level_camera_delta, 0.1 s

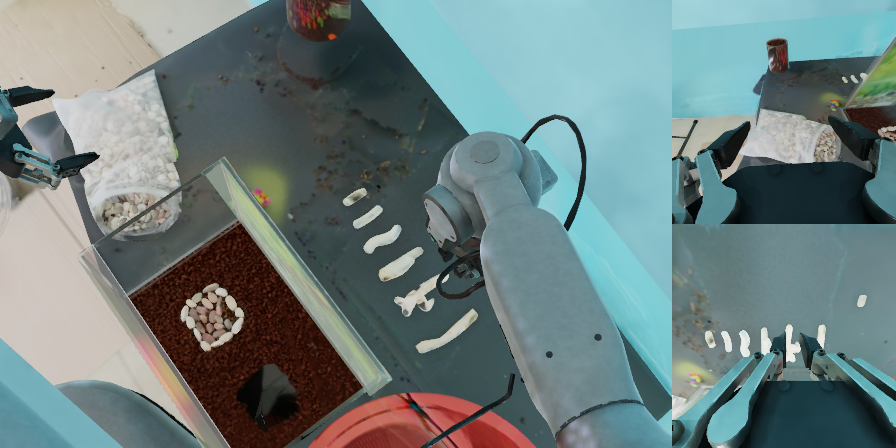R 147 1033 295, 0 100 -1, 59 -1 -81, 21. L -319 959 455, 65 58 49, 60 0 -80, 100. Camera 1096, 0 95 32, 100 0 0

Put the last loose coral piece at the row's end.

R526500482501498500499 L500500500500500500501
